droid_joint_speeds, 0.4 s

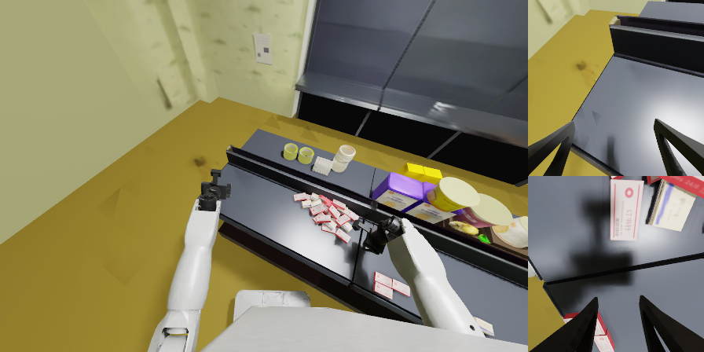R joints 17 -28 -5 99 56 -39 84, 356 -408 86, -4 4 -100, 77 -64 -6, 46. L joints -5 9 1 -96 0 40 1, 605 294 178, 79 7 -61, -1 -99 -14, 89. Torso joints -135. Base. Camera 158 60 896, 58 1 -82, 2 -100 0

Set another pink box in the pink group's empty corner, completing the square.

[-0.25, 0.07, 0.22, -0.10, 0.14, -0.19, 0.06, 0.49, 0.00, 0.00, 0.00, 0.00, 0.00, 0.00, 0.00, 0.01, 0.000, 0.000, 0.000, 0.000]
